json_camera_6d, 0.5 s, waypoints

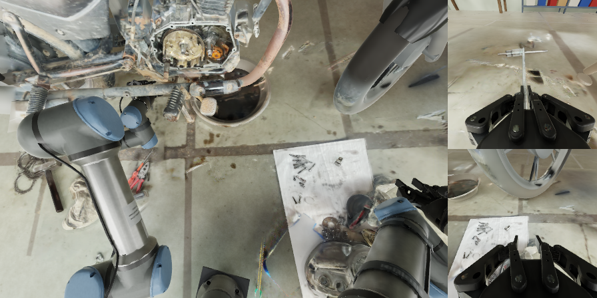R 556 103 654, 5 -43 90, 99 -8 -9, 41. L -347 -301 1063, 3 -61 79, 99 -9 -10, 10. Camera 918, -10 -29 -95
{"right": {"position": [0.556, 0.103, 0.654], "rotation": [-0.105, -0.899, -0.424, 0.993, -0.075, -0.087], "gripper": 0.041}, "left": {"position": [-0.347, -0.301, 1.063], "rotation": [-0.131, -0.787, -0.603, 0.991, -0.089, -0.100], "gripper": 0.010}}

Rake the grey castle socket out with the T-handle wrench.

{"right": {"position": [0.556, 0.103, 0.654], "rotation": [-0.105, -0.899, -0.424, 0.993, -0.075, -0.087], "gripper": 0.042}, "left": {"position": [-0.335, -0.188, 1.014], "rotation": [-0.128, -0.832, -0.539, 0.991, -0.084, -0.105], "gripper": 0.000}}
